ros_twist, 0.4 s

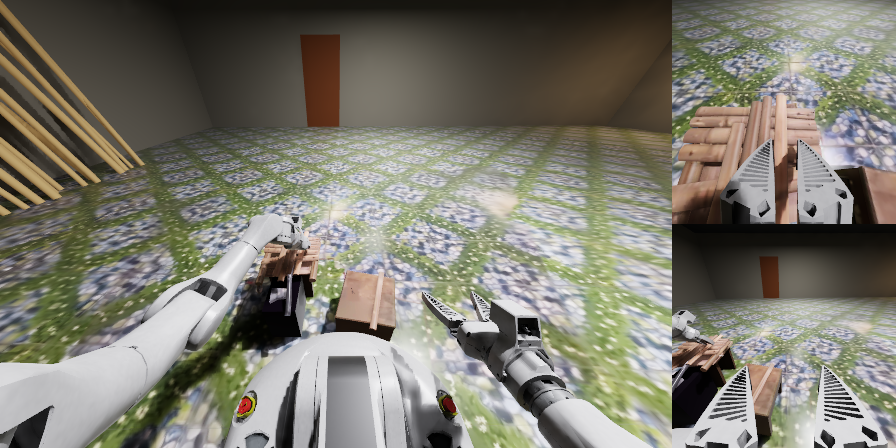R 334 -277 533, 92 -2 -40, -2 -100 0, 119. L 729 187 353, 62 -4 -78, -6 -100 0, 42. Base. Camera 40 24 987, 81 0 -59, 0 -100 0

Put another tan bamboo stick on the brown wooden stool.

right_twist: {linear: {x: 0.000, y: 0.000, z: 0.000}, angular: {x: 0.00, y: 0.00, z: 0.00}}
right_gripper: {position: 0.119}
left_twist: {linear: {x: 0.000, y: 0.005, z: -0.027}, angular: {x: 0.00, y: 0.00, z: 0.00}}
left_gripper: {position: 0.042}
cmd_vel: {linear: {x: 0.000, y: 0.000}, angular: {z: 0.000}}
